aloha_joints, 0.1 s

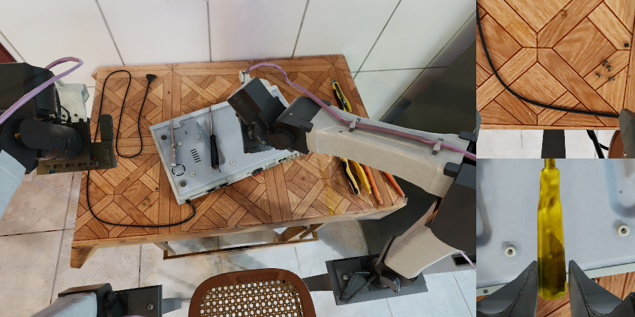R joints 44 103 79 -34 19 33, 334 -38 121, 59 11 -80, 12 -99 -5, 18. L joints 0 74 69 -57 0 0, 280 309 187, 46 0 -89, -1 -100 0, 86. Camera 2 66 694, 45 -11 -89, -13 -99 5
[-0.003, 1.299, 1.203, -0.994, 0.000, 0.005, 0.99, 0.776, 1.801, 1.383, -0.602, 0.337, 0.572, 0.21]

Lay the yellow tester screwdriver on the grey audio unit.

[-0.003, 1.299, 1.203, -0.994, 0.000, 0.005, 1.00, 0.915, 2.021, 1.708, -0.756, 0.503, 0.774, 0.00]
